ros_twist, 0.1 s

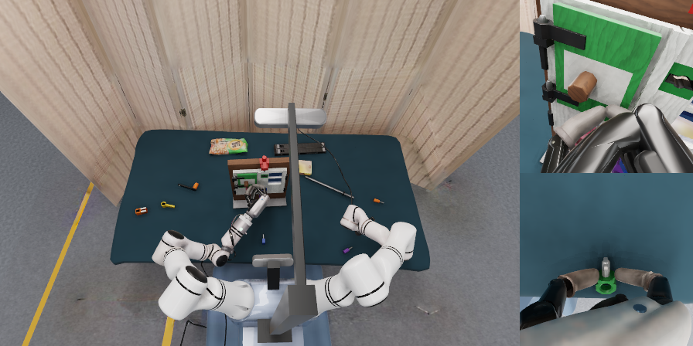R 211 -521 19, -19 -1 -98, -2 -100 1, 18, tips 14 96 115, 4 117 149, -8 78 94, -25 82 77, -43 76 77. L 439 63 205, 92 25 -31, 32 -93 20, 0, tips 14 98 106, 42 103 135, 34 75 79, 51 74 70, 61 80 51. Camera -129 49 1255, 51 -2 -86, -2 -100 0

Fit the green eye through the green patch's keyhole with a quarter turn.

right_twist: {linear: {x: -0.002, y: -0.001, z: -0.019}, angular: {x: 0.00, y: 0.00, z: 0.00}}
right_gripper: {position: 0.022}
right_thumb: {thumb_x: 0.000, thumb_y: 0.000, thumb_z: 0.000}
right_index: {index_x: 0.000, index_y: 0.000, index_z: 0.000}
right_middle: {middle_x: 0.000, middle_y: 0.000, middle_z: 0.000}
right_ring: {ring_x: 0.000, ring_y: 0.000, ring_z: 0.000}
right_little: {little_x: 0.000, little_y: 0.000, little_z: 0.000}
left_twist: {linear: {x: 0.000, y: 0.000, z: 0.000}, angular: {x: 0.00, y: 0.00, z: 0.00}}
left_gripper: {position: 0.000}
left_thumb: {thumb_x: 0.000, thumb_y: 0.000, thumb_z: 0.000}
left_index: {index_x: 0.000, index_y: 0.000, index_z: 0.000}
left_middle: {middle_x: 0.000, middle_y: 0.000, middle_z: 0.000}
left_ring: {ring_x: 0.000, ring_y: 0.000, ring_z: 0.000}
left_little: {little_x: 0.000, little_y: 0.000, little_z: 0.000}
